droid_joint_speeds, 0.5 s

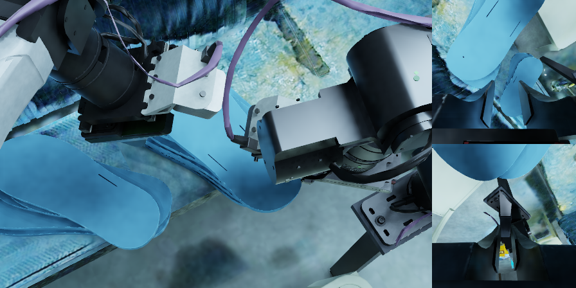R joints 76 70 68 -90 9 25, 42 -178 183, 14 -7 -99, 77 -62 16, 17. L joints -47 101 103 -82 29 79, 202 23 216, -25 -44 -86, -80 59 -6, 40. Camera -80 89 804, 34 -19 -92, -48 -88 1

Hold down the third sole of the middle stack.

[0.17, 0.41, 0.25, 0.03, 0.03, 0.45, 0.87, -0.14, 0.33, 0.32, 0.06, -0.04, -0.36, 0.54]
